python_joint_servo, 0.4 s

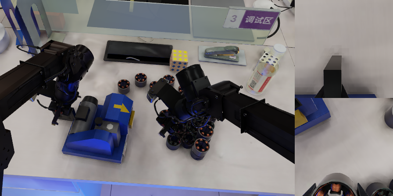R joints 24 103 73 -32 -11 -24, 381 -93 81, 31 37 -88, 78 -63 1, 43. L joints -20 127 110 -74 -19 -99, 421 213 60, 6 31 -95, 98 -19 0, 14. Camera 3 -2 715, 58 -5 -82, -3 -100 4
right.servo_j([0.413, 1.796, 1.280, -0.557, -0.200, -0.427])
right.gripper.move(0.043)
left.servo_j([-0.341, 2.224, 1.923, -1.287, -0.336, -1.727])
left.gripper.move(0.014)

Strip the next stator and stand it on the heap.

right.servo_j([0.369, 1.704, 1.154, -0.463, 0.040, 0.031])
right.gripper.move(0.028)
left.servo_j([-0.352, 2.222, 1.916, -1.285, -0.279, -1.716])
left.gripper.move(0.000)
